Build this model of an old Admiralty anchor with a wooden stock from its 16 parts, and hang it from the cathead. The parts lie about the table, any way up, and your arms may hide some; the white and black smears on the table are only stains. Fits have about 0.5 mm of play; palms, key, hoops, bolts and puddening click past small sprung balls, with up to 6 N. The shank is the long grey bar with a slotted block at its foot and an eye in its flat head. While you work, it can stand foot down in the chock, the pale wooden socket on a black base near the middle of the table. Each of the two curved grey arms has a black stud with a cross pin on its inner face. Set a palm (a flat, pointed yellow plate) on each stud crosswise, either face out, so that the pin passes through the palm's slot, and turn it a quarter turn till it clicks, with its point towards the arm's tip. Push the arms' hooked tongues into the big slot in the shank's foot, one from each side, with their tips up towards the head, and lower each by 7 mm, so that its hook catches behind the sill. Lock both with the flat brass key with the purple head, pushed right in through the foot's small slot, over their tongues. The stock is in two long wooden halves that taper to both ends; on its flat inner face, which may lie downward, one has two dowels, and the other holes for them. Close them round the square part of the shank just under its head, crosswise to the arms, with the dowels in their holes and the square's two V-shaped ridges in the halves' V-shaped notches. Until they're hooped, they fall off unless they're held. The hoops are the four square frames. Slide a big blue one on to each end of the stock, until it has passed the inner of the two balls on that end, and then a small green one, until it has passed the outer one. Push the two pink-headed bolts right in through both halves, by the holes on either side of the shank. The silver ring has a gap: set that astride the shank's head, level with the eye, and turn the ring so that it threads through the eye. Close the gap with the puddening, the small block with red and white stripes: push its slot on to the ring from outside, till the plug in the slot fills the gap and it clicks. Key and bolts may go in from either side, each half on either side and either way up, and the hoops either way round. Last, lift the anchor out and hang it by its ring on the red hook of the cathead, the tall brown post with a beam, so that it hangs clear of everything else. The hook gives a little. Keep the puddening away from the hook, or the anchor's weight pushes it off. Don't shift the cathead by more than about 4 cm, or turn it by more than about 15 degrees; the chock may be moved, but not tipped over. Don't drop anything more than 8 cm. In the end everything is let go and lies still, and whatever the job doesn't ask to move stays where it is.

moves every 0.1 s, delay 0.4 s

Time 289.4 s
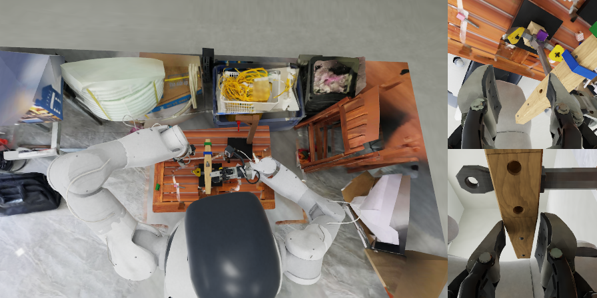C573 R485775305401500487500600500031e602754260 L461765324511599506584487552049e411649281

L476526484494489496500
L477528485494489496500
L477529487495489496500
L477529488495490496500e479524496
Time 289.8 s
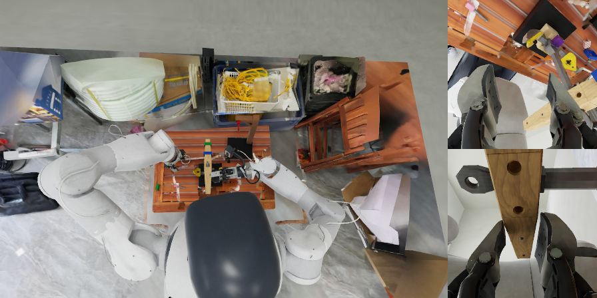C573 R485775305401500487500600500031e602754260 L451774319517599501573487567049e403654279

L479530488494489496500e480525497
L481531488494488495500
L481531488495489495500
L482532489494489496500
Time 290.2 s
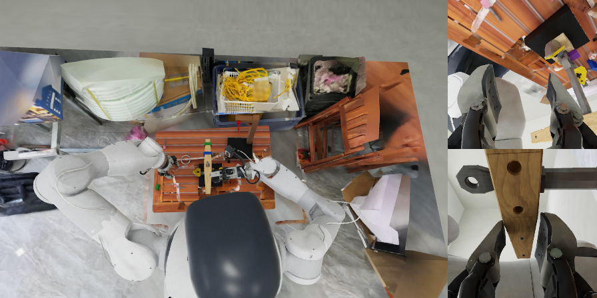C573 R485775305401500487500600500031e602754260 L442785313523597496562488578049e395662279

L484534490494488496500
L486531491495489496500
L490528492495490496500
L494524495495491497500
